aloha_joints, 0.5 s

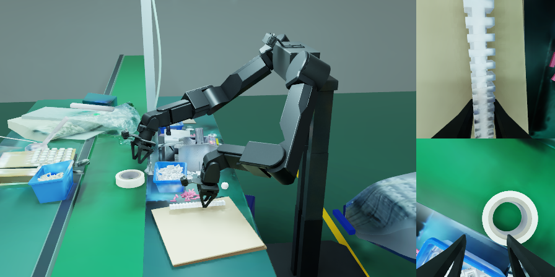R joints -53 6 54 -47 -45 -4 60, 623 -56 123, 36 19 -92, 44 -90 -1, 52. L joints 30 -40 -65 99 68 54 -56, 371 216 45, 16 -7 -98, 6 -99 9, 24. Camera 527 1781 877, -10 -93 -34, -99 11 0
[0.523, -0.702, -1.135, 1.736, 1.188, 0.946, -0.971, 0.24, -0.932, 0.113, 0.934, -0.817, -0.778, -0.071, 1.056, 0.52]

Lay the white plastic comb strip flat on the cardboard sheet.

[0.514, -0.693, -1.120, 1.704, 1.201, 0.926, -0.955, 0.10, -0.999, 0.023, 0.954, -0.548, -0.787, 0.043, 0.984, 0.53]
